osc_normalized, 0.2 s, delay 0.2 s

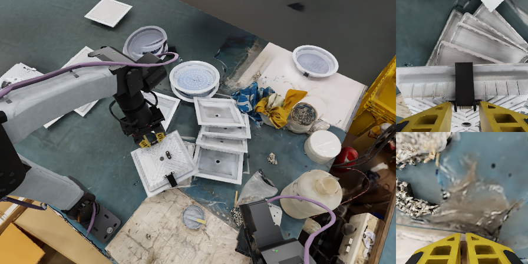R 199 -102 15, 19 6 -98, 22 -98 -2, 4. L 243 252 116, -8 -29 -95, 88 -47 7, 23. Camera 95 1 689, 37 26 -89, 57 -82 0

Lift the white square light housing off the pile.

[0.004, 0.000, -0.014, -0.015, 0.002, -0.002, 1.00, -0.001, -0.001, -0.038, 0.006, -0.003, -0.001, 1.00]
